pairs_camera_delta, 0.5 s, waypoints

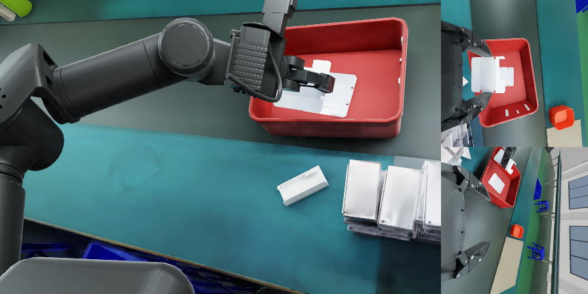R 424 -115 595, 15 -55 82, 91 -26 -33, 108. L 160 -123 809, 49 1 87, 85 19 -48, 98. Camera 854, -41 -32 -85

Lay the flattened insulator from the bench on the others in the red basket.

L: position x=+51 y=-19 z=+53 rotation rx=+1.4 ry=+0.5 rz=-0.9 grip=-11
